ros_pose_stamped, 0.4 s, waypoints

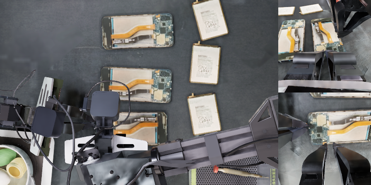R -110 51 41, 16 -3 -99, -1 -100 3, 9. L -69 100 34, -14 -85 -51, -98 17 -1, 0. Camera -26 -17 865, 2 2 -100, 0 -100 -2
right_pose: {position: {x: -0.1100, y: 0.0514, z: 0.0414}, orientation: {x: 0.997, y: -0.003, z: 0.078, w: 0.014}}
right_gripper: {position: 0.0090}
left_pose: {position: {x: -0.0687, y: 0.0999, z: 0.0341}, orientation: {x: 0.556, y: -0.666, z: 0.323, w: 0.378}}
left_gripper: {position: 0.0000}

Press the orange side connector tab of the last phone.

right_pose: {position: {x: -0.1148, y: 0.0487, z: 0.0376}, orientation: {x: 0.997, y: -0.002, z: 0.080, w: 0.017}}
right_gripper: {position: 0.0087}
left_pose: {position: {x: -0.0687, y: 0.0983, z: 0.0381}, orientation: {x: 0.556, y: -0.662, z: 0.328, w: 0.381}}
